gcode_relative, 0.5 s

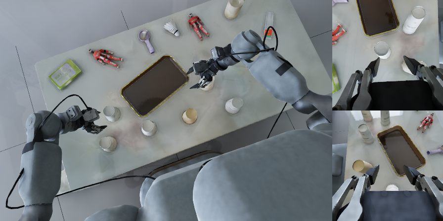R 409 -120 154, 5 57 -82, 100 -8 0, 67. L 372 296 115, 7 -41 -91, -99 -17 0, 66. Camera 121 85 1156, 19 -6 -98, -32 -95 0

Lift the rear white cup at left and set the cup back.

T1 G91 G1 X0.0 Y0.0 Z0.0 A0.0 B0.0 C0.0 S66.4
T2 G91 G1 X22.0 Y-4.3 Z-1.4 A0.1 B-0.1 C0.0 S65.8
